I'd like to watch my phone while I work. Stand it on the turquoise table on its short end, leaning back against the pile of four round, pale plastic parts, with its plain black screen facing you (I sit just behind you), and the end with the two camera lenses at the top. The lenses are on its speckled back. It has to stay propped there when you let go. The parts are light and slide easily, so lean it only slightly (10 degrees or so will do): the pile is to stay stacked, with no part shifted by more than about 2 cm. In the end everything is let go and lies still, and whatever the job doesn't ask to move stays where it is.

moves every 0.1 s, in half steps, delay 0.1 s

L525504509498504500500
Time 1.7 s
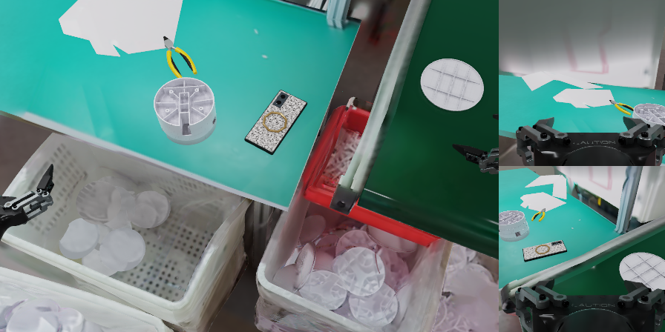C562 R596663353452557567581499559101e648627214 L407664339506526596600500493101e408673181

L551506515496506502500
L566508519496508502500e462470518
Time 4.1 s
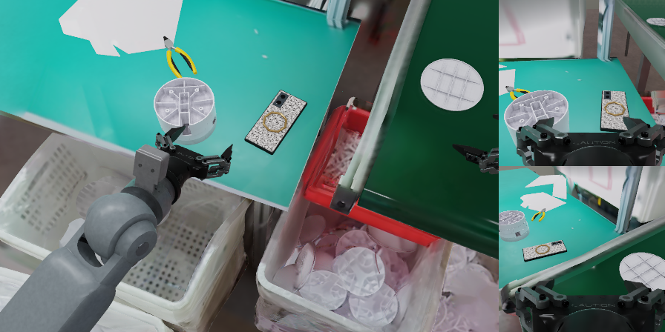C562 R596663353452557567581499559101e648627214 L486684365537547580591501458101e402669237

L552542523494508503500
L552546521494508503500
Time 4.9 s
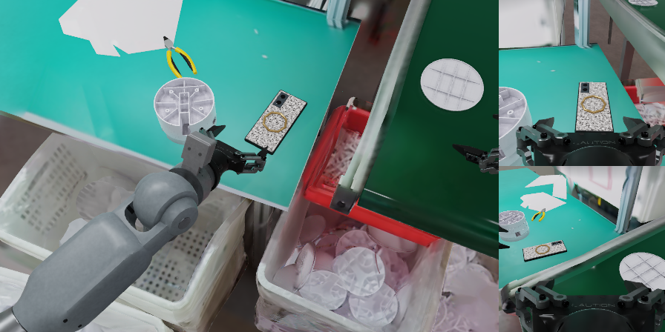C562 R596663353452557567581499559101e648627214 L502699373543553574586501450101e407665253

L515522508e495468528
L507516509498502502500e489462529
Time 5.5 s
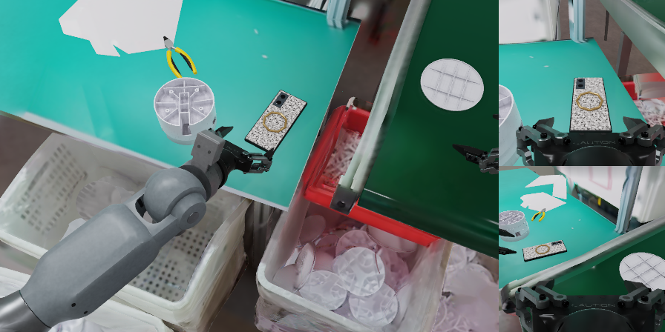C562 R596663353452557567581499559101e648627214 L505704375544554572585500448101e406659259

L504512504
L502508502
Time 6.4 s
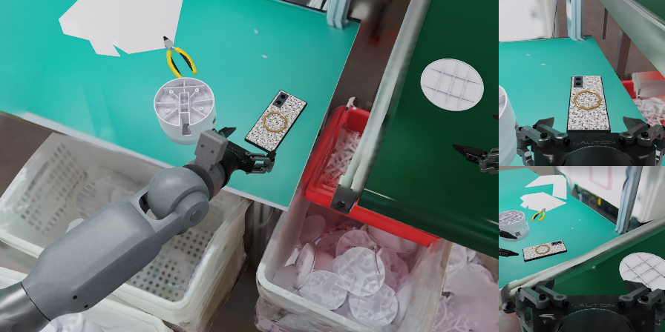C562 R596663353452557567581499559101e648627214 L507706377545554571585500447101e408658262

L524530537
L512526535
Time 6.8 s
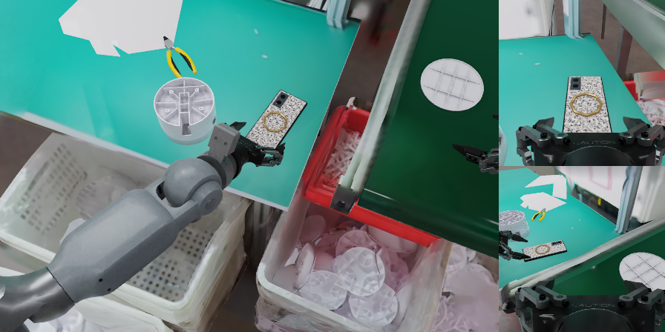C562 R596663353452557567581499559101e648627214 L513712384546554571584499446101e414659268

L506516521
L506514517
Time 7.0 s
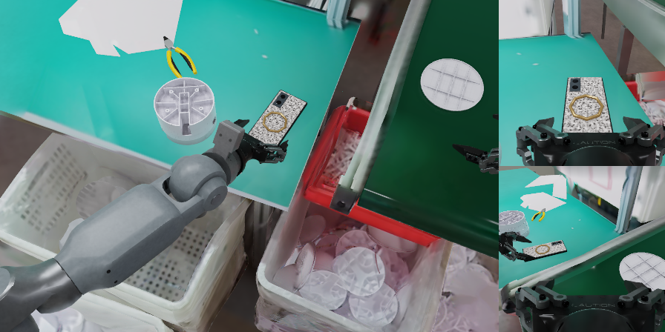C562 R596663353452557567581499559101e648627214 L513714386545554571584500446101e416658270

L507512515
L505508513
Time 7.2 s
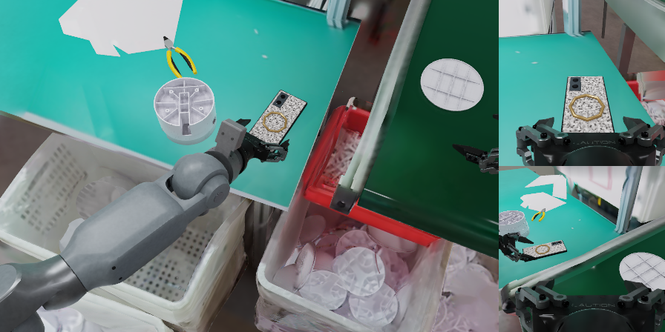C562 R596663353452557567581499559101e648627214 L514715387545554571584499446101e418658271

L503508512
L503504508
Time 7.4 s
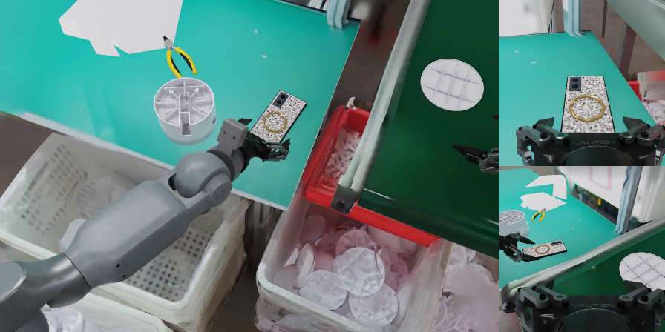C562 R596663353452557567581499559101e648627214 L515716388545555571584499446101e419659271

L505504509
L505506511e507490513
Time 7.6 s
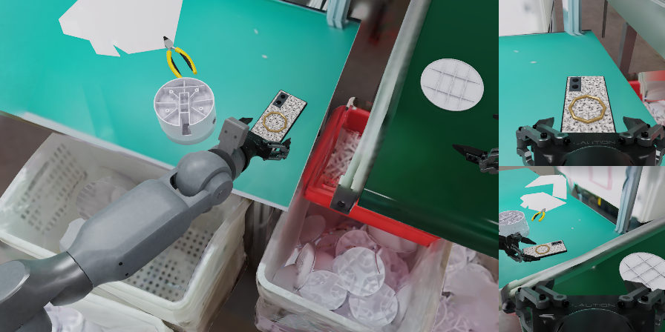C562 R596663353452557567581499559101e648627214 L515716389545555571584499446101e420658272

L503504508e505488513
L500502504500500502460
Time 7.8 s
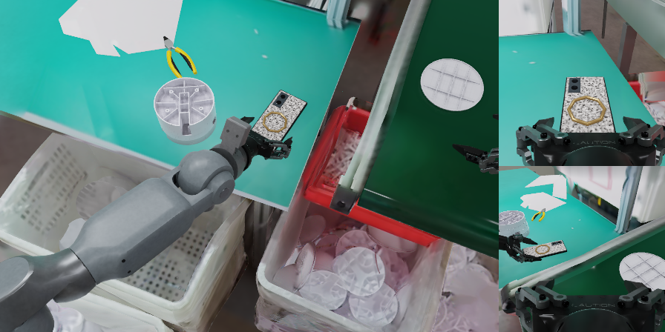C562 R596663353452557567581499559101e648627214 L516717390545554571584500446101e420658273

L500500502500500500460
L500500502500500500464
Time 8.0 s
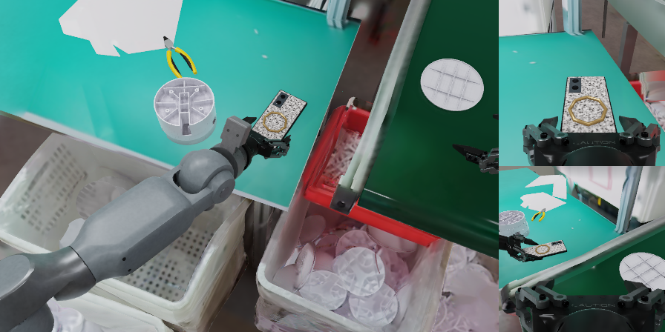C562 R596663353452557567581499559101e648627214 L516717390545554571584500446076e420657274

L500500500500500500479
L500500500500500500479
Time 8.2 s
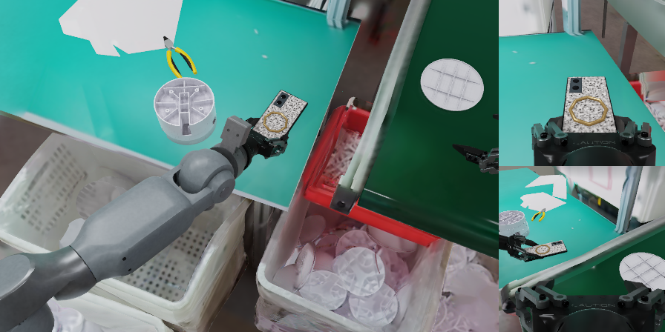C562 R596663353452557567581499559101e648627214 L516717390545554571584500446076e420657274

L500500500500500500479
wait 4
L496482496
L493462491
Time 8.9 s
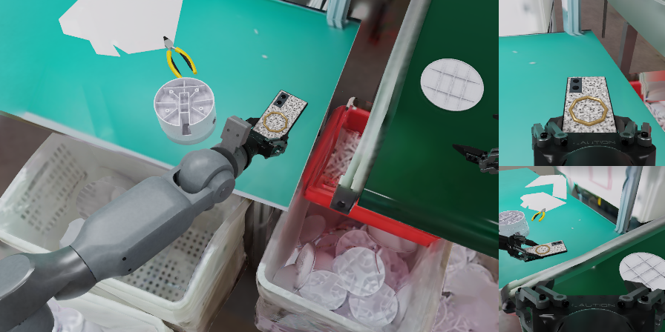C562 R596663353452557567581499559101e648627214 L516717389545555570584500446076e420657273

L493442489
Re504466498 L495430491
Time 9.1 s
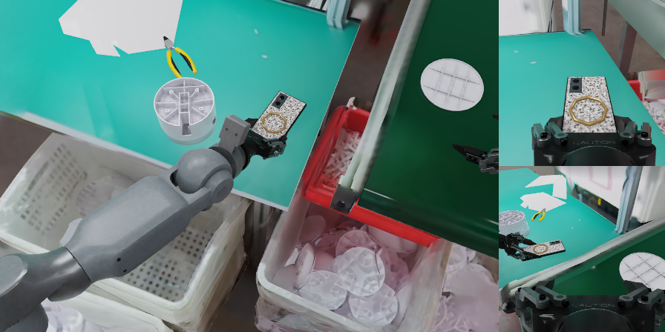C562 R596663353452557567581499559101e648626214 L514712388545556570584500446076e418655273

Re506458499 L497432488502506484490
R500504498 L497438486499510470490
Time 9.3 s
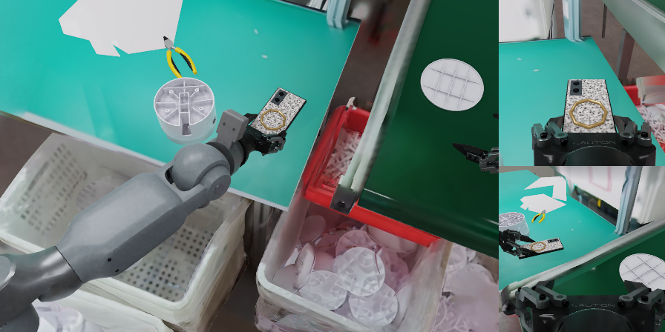C562 R596663353452557567581499559101e648624214 L515705387549553569583496444065e414654271

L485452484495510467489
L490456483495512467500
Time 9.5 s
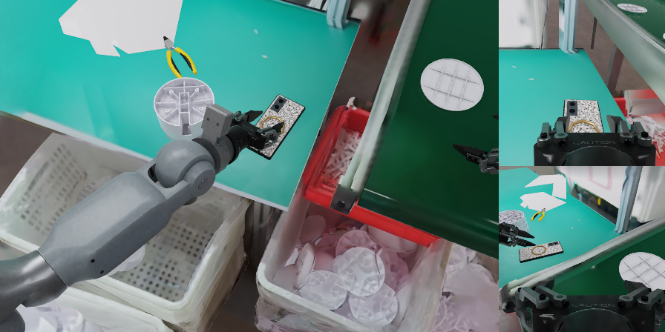C562 R596663353452557567581499559101e649623214 L514700385558547566579485441055e411653268

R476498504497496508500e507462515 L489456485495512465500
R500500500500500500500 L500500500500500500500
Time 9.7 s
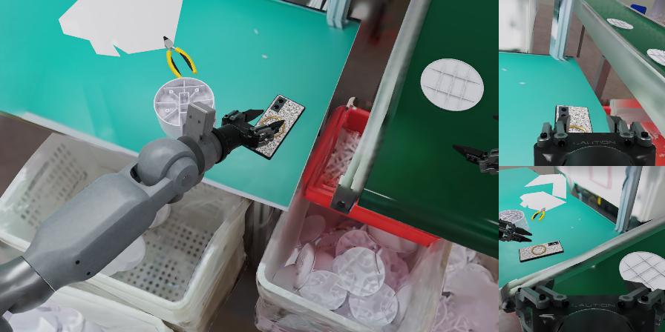C562 R593662353450556566580502560101e649621215 L515695382568540562573474437055e409653266

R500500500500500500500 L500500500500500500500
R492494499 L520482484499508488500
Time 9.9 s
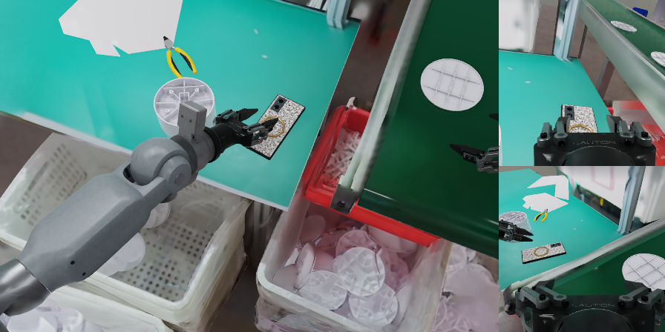C562 R595663353451556567581501559101e649619215 L516696382567541561573475437055e408653266

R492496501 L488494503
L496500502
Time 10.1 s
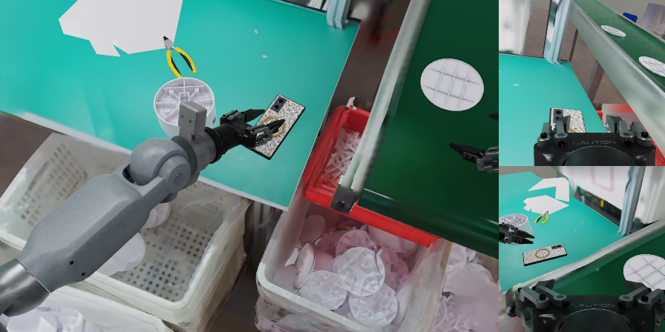C562 R594663353450556566580501559101e649619215 L514695382567540562573474437055e408653266

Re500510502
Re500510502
